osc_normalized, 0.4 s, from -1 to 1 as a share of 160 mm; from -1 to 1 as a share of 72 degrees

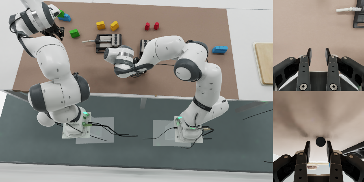R 333 -72 25, 6 -69 -72, 99 12 -3, 34. L 417 475 244, 0 0 -100, 8 -100 0, 35. Camera -206 -27 1177, 31 0 -95, 4 -100 1

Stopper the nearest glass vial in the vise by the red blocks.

[0.000, 0.000, 0.000, 0.001, -0.002, 0.000, 0.23, 0.000, 0.000, 0.000, 0.000, 0.000, 0.000, 0.22]
